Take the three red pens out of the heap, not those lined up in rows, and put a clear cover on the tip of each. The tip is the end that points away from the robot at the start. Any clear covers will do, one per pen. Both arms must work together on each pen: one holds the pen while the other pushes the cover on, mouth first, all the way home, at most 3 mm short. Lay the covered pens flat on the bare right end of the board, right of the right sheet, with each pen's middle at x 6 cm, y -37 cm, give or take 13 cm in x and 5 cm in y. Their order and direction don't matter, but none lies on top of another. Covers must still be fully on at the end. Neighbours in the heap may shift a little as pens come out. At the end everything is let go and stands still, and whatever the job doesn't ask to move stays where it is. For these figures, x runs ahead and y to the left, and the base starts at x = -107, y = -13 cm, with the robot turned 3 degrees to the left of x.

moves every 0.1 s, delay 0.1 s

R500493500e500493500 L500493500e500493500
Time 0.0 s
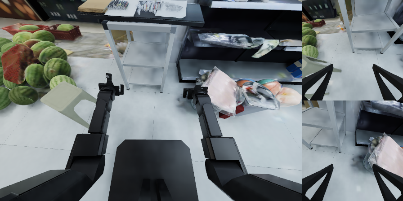C561 R574632347510554583599486497099e579607229 L437628352491552585599514502099e431607234

R499487500e500486500 L500486500e499486500
R499480500e500479500 L500479500e499479500
R499474500e500473500 L500474500e500473500
R500469500e500469500 L500469500e500469500
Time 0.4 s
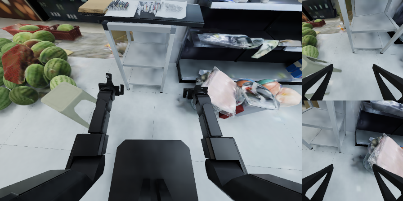C561 R573628350509554583599486498099e578604233 L436625354490552585599514503099e430603236

R500465500e500465500 L500465500e500465500
R500461500e500461500 L500461500e500461500
R499458501e500457500 L500457501e500457500
R500457501e500453499 L500457501e500453500
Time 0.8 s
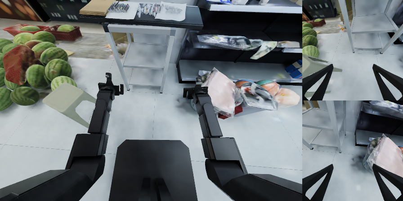C560 R572629349509555583599486498099e579606233 L436625352489553584599514504099e431605235

R500458501e500449499 L500457502e500449500
R502456501e499445499 L498457502e501445500
R501456501e498442499 L499456502e502442500
R501456502e497438499 L499455503e504438499
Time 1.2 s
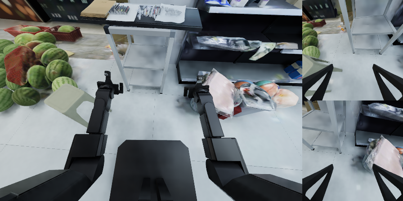C561 R573627348509555583599486498099e580607231 L436623351489553584599513504099e430606234

R501456502e496434499 L499455503e505435499
R501462502e495438499 L499462503e506438499
R501468503e494441499 L499470502e506441497
R501467503e494437499 L499469501e507438497
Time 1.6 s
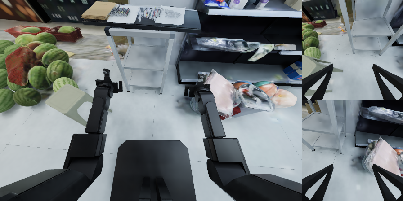C561 R575626346509555583599486498099e583608230 L439621350490553584599513504099e432607234

R501471502e494440499 L499472501e507441497
R501466502e494436499 L499468501e507437497
R501470502e494439499 L499471501e507440497
R501465502e493435499 L499467501e507436497
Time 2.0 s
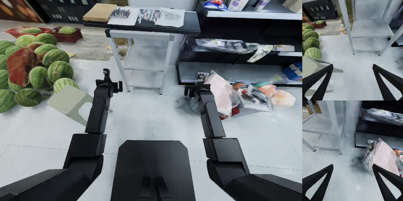C562 R568624345509555583599486499099e577607228 L432620348489553584599513504099e425606231

R501468502e493438499 L499470501e507439497
R501471503e493441498 L499472502e507442497
R502467503e493437499 L499469501e507438497
R502471502e493440499 L498472501e507441497
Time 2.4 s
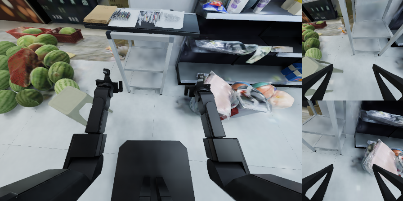C561 R575624349508555583599486499099e585607233 L439620351489552584599513505099e434606235

R502466502e493436499 L499467501e507437497
R502470502e494439499 L498471501e507440497
R502465502e493435499 L499467502e507436497
R501469502e493438499 L498470501e507439497
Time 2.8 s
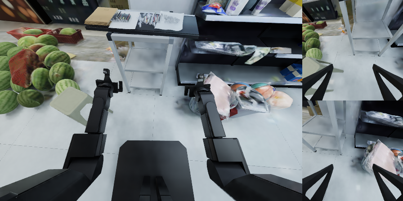C561 R572622346511555583599486496099e578605229 L436618352491553585599513502099e427604236

R502471503e493441499 L499473502e507442497
R502468502e493437499 L498469501e507438497
R502471502e493440499 L498472501e507441497
R502467502e493436499 L498467501e507437497
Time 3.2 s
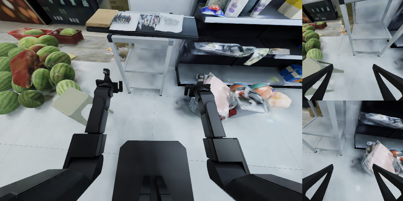C561 R574623345510555583599486498099e582606228 L438619349490552585599513503099e431605233

R502470502e493439499 L498470501e507440497
R502466502e493435499 L498466501e508436497
R502469502e493438499 L498470501e508439497
R502472503e493441498 L498472502e507442497
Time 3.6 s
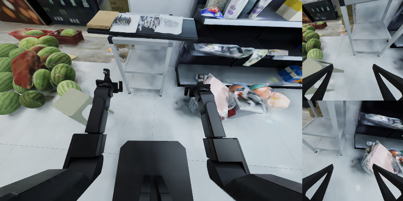C561 R570621347510555583599486498099e578603231 L434617352490553584599513503099e426603236

R502468502e493437499 L498469501e507438497
R502471502e493440499 L498473501e507441497
R502467502e493436499 L498468501e507437497
R502470502e493439499 L498471501e508440497
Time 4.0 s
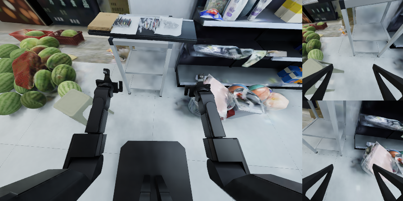C561 R577626347509555583599486498099e585609231 L441622352490552585599513503099e433608235

R502466502e493435499 L498466501e508436497
R502469502e493438499 L498470501e508439497
R502471503e493441499 L498472502e508442497
R502468502e493437499 L498469501e508438497
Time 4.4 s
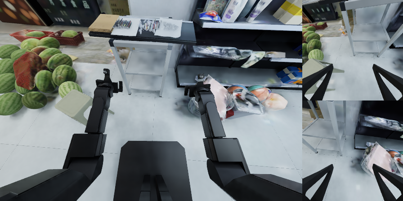C562 R575621348510555583599486498099e582604231 L439617352491553584599513503099e431603236

R502471502e493440499 L498473501e507441497
R502467502e493436499 L498468501e507437497
R502470502e493439499 L498471501e508440497
R502466502e493435499 L498467501e508436497
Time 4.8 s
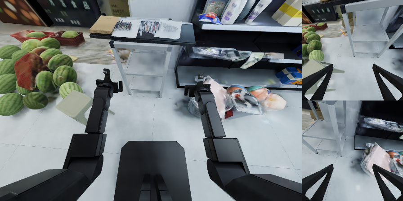C561 R578621346509555583599486499099e587604229 L442617349490553584599513504099e435603232

R502469502e494438499 L498470501e507439497
R502472503e493441499 L498473502e508442497
R502468502e493437499 L498469501e508438497
R502470502e493440499 L498472501e507441497
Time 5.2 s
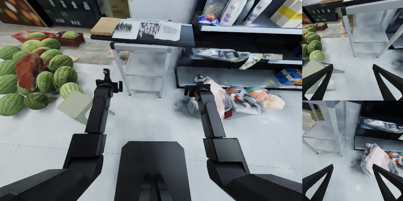C562 R573625347509554583599486499099e581608230 L437621350490552585599513504099e430607233

R502467502e493436499 L498467501e507437497
R502470502e493439499 L498470501e507440497
R502466502e493435499 L498466502e507436497
R502469502e493438499 L498470501e508439497
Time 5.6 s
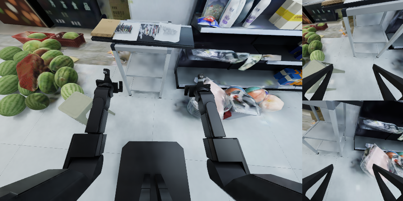C561 R574623346509555583599486498099e583606230 L439619350490553584599513503099e431605233

R502471503e493441499 L498472502e508442497
R502468502e493437499 L498469501e508438497
R502471502e493440499 L499472501e507441497
R502467502e493436499 L499467501e508437497
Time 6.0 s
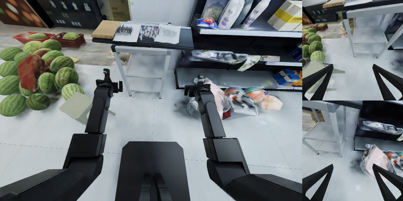C562 R573626346509555583599486498099e582609230 L438622350490552585599513503099e430608233

R502470502e493439499 L498470501e507440497
R502466502e493435499 L498466501e508436497
R502469502e493438499 L498470501e507439497
R502472503e493441499 L498472502e508442497
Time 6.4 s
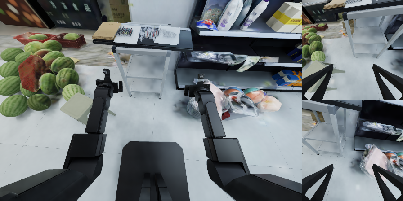C560 R573622348509555583599486498099e581605232 L437618352490553584599513503099e429604236

R502468502e493437499 L498469501e508438497
R502471502e493440499 L498473501e507441497
R502467502e493436499 L498468501e507437497
R502470502e493439499 L498471501e508440497
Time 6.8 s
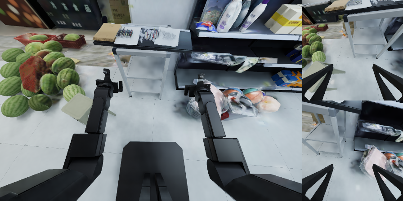C562 R572623344510555583599486497099e578606228 L436619350491552585599513502099e427605233

R502466502e493435499 L498466501e507436497
R502469502e493438499 L498470501e508439497
R502472503e493441499 L498472502e508442497
R502471502e493440499 L498472501e508441497
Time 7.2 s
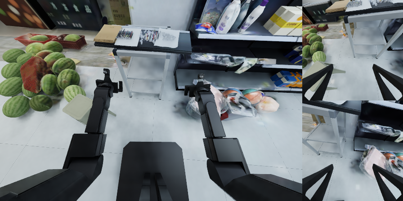C561 R572623347509555583599486499099e581606231 L437619350490553584599513504099e430605234

R502474502e493443499 L498476501e508444497
R502477502e493446499 L499478501e508447497
R502480501e493449499 L499481500e508450497
R502483500e494452499 L499481500e507453497
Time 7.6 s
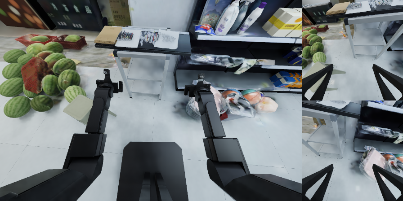C561 R573623347510554584599486498099e581606231 L438620352491552585599514502099e429605235

R501484500e494455499 L498482500e507455497
R501485500e494458499 L498482499e506458497
R501484500e494461499 L499483499e506461497
R500483500e494464499 L501483500e506464498
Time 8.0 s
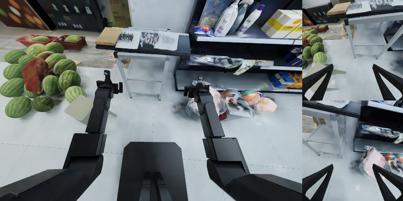C561 R572627350509554584599486499099e580607233 L435623353490552585599514503099e428606236

R500483500e494467499 L501483500e506467499
R499483500e495470499 L502483500e506470499
R499483499e496472499 L502483500e505473499
R500483499e497475499 L501483500e503475499
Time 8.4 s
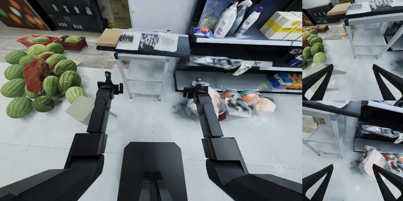C561 R573632345509554583599486498099e579609228 L436627350491552585599514502099e430608233

R500483500e498478499 L500483499e501478499
R500483500e499480500 L500483500e501480499
R500485500e500483500 L500486500e501483499
R500488500e500486500 L500489500e501486499
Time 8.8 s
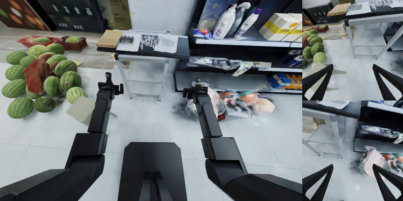C561 R570627348509554583599486498099e576603231 L434623353490552585599514503099e428602235

R500491500e499489500 L500491500e501489499
R500495500 L501494500
R500496501 L501496500
R500497501 L501497500
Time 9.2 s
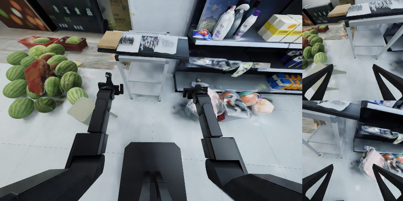C561 R572628345509555583599486498099e579604228 L436624349490552585599514503099e430603232

R500497500 L501497500
R500498500 L501498500
R500497501 L501498500
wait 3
R498496501e501498502
R493487505e505497507
R485475509502500499500e510494514
R473458514504498499500e516491522
R469447514504497500500e522488529
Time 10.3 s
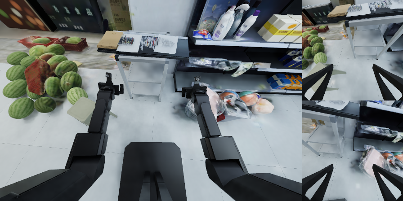C561 R569625345512556582599486495099e580603230 L436624349490552585599514503099e430603232

R464445509504496501500e525485532
R458450500502495502500e525482533
R455458490499494503500e525480533
R456465482497493504500e524479532
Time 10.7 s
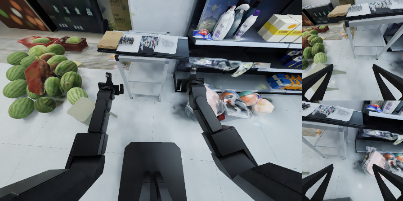C561 R556609346509557582599490496099e588599242 L436624349490552585599514503099e430603232

R459474474495492504500e523478529
R465483469493492504500e521478526
R471490467492493503500e519480523
R479494469492494502500e516482519
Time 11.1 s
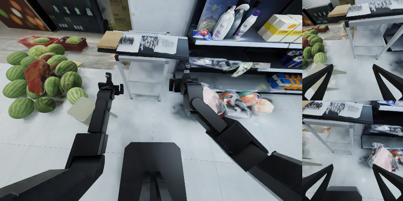C561 R541603336500565576600497502099e595592252 L436624349490552585599514503099e430603232

R485496475493494502500e512485514
R493497484496496501500e510489508
R499497493e507492505
R501497497
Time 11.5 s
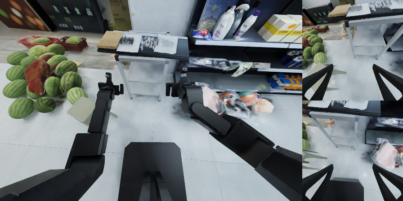C561 R536602328495571570600501507099e598588256 L436624349490552585599514503099e430603232

R502497499
R502497499
R502498499
R503498499
R502498500
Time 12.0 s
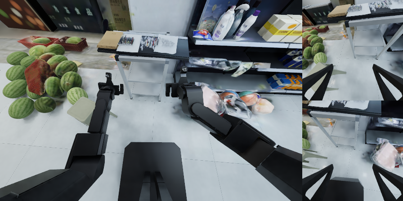C561 R536602328494571570600501507099e598588257 L436624349490552585599514503099e430603232

R501498500
hold
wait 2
L502495503e498498503
L510484509501500499500e493495512
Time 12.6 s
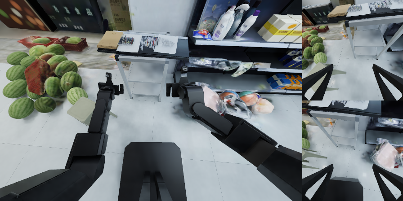C561 R536602327494571570600501508099e599587257 L436624349490552585599514503099e430603232

L522468517501501498500e487491524
L536454523502505498500e479486536
L536443525503505498500e472479545
L540449515499506498500e469474547
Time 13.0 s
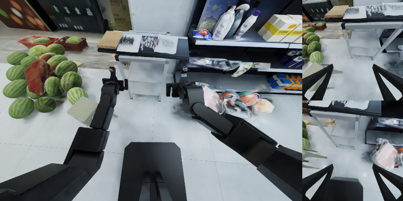C561 R536602327494571570600501508099e599587257 L446615353493554584600508503099e427600240

L546460503495507498500e471471547
L544470493492507498500e472468545
L538479485489508499500e474466541
L527489479488507501500e476467535
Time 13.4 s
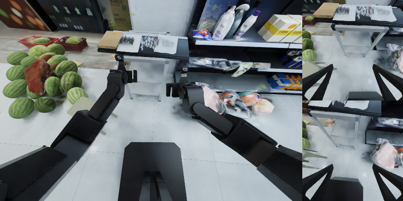C561 R536602327494571570600501508099e599587257 L464603352502564577600500497099e418591257

L517495477489505502500e479470528
L509500479490504503500e483475520
L503500487494503502500e488483512
L497498496498501502500e492490506
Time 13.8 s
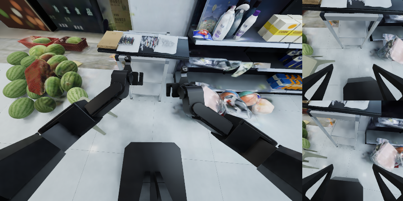C561 R536602327494571570600501508099e599587257 L473603344507575565600498491099e412582267

L493498500
L493498501
L493497502
L493497502
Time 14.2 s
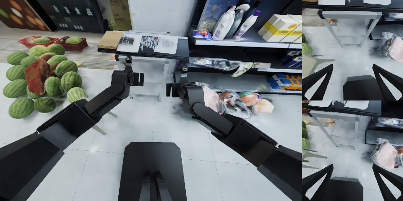C561 R536602327494571570600501508099e599587257 L473603343507577564600498491099e412581268

L494497502
L497499500
hold
hold
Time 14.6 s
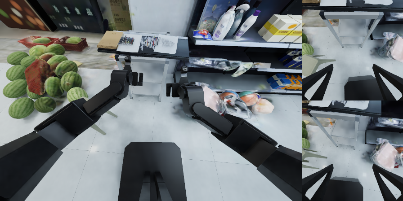C561 R536602327494571570600501508099e599587257 L472603343506576564600500491099e411580269

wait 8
B505500500
B510501500
B515501500
B519501500
B520502500
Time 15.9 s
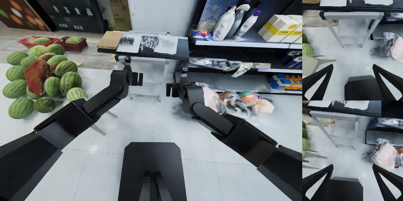C561 R536602328494571570600501508099e599587258 L472603344506576564600500491099e411580269

B520502500
B520503500
B520503500
B520503500
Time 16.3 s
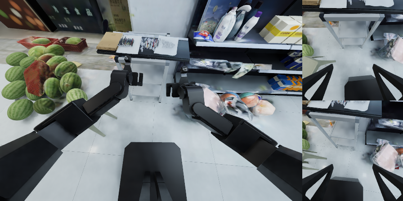C561 R540609326494571570600501508099e603594256 L476610341506576564600500491099e415587267

B520503500
B520503500
B520503500
B520503500
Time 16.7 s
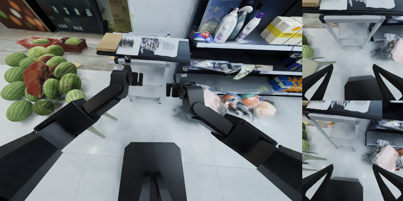C561 R534604334494571570600501508099e598589264 L470605349506576564600500491099e409582275

B520503500
B520503500
B520503500
B520503500
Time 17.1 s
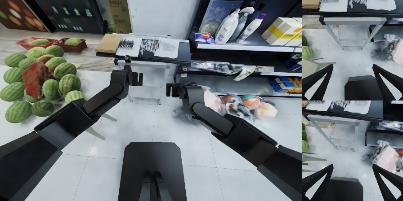C561 R538604330495571570600501507099e600589260 L474605346506576564600500490099e412582272

B520503500
B520503500
B520503500
B520503500
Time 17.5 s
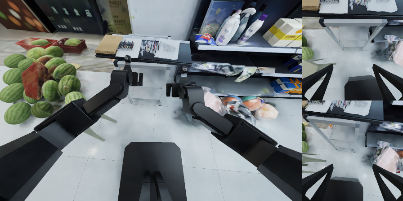C560 R536606332494571570600501508099e599591261 L472607347506576564600500491099e410584273

B520503500
B520503500
B520503500
B520504500
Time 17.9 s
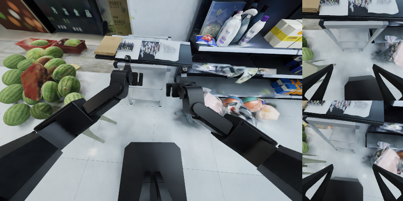C561 R538606331494571570600501508099e602591261 L474607346506576564600500491099e413585271

B520504500
B520504500
B521503500
B521503500
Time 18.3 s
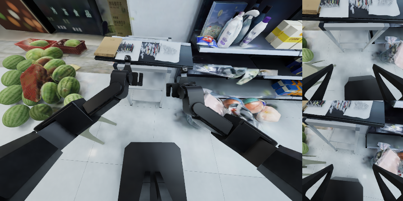C561 R536606332494571570600501507099e599591261 L472606347506576564600500490099e410584273

B521503500
B520503500
B520503500
B520503500
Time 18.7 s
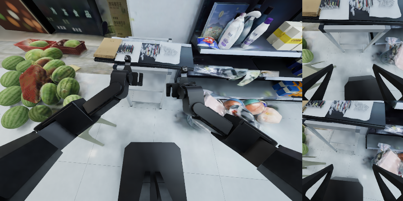C561 R539606329494571570600501508099e602591259 L475606345506576564600500491099e414584270

B520503500
B520503500
B520503500
B520503500
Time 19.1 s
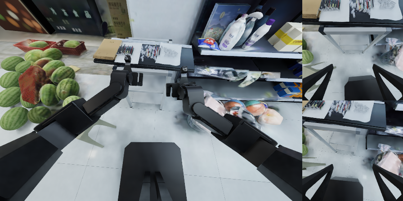C561 R537605331494571570600501508099e600590261 L473605347506576564600500491099e412583272

B520503500
B520503500
B520503500
B520503500
